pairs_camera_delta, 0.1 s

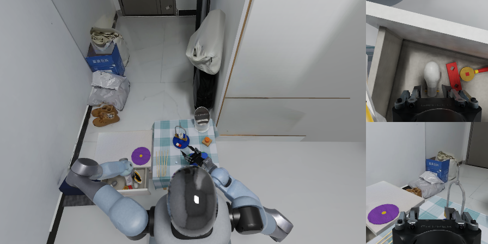R 11 167 1207, -61 -41 67, 75 -56 34, 51. L -362 447 1457, 1 54 84, -96 25 -14, 41. Camera 1327, -2 -54 -84

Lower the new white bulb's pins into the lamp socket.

R: position x=+0 y=+0 z=+0 rotation rx=+0.0 ry=+0.0 rz=-0.1 grip=+1 | L: position x=+0 y=+4 z=+7 rotation rx=+0.0 ry=-0.1 rz=-0.2 grip=-1
